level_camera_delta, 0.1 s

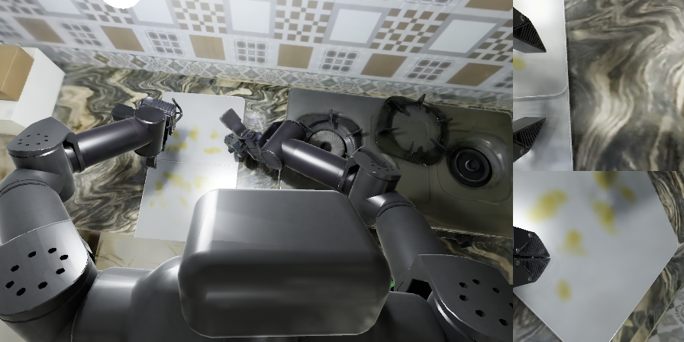R -102 936 392, -45 79 42, 69 0 73, 0. L -357 917 310, -31 91 -29, 14 34 93, 76. Camera 959, 0 96 28, 100 0 0

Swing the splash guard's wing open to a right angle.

R508511492498500498500 L501502495500499500499
